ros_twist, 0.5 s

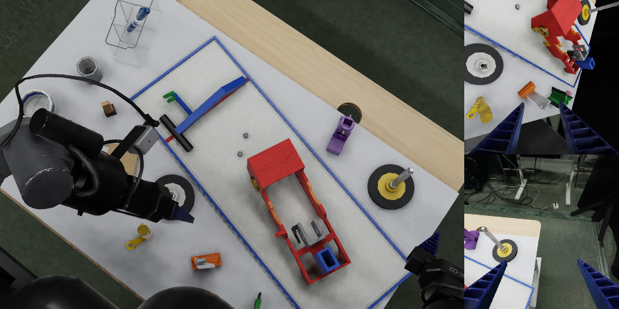R 438 -236 190, 81 9 -59, 13 -99 2, 103. L 224 163 151, 29 -56 -78, 23 -75 62, 52. Camera 146 -2 1197, 19 14 -97, 59 -81 0

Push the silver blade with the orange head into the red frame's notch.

right_twist: {linear: {x: 0.000, y: 0.000, z: 0.000}, angular: {x: 0.00, y: 0.00, z: 0.00}}
right_gripper: {position: 0.103}
left_twist: {linear: {x: -0.012, y: -0.043, z: -0.023}, angular: {x: 0.01, y: 0.72, z: 0.10}}
left_gripper: {position: 0.052}
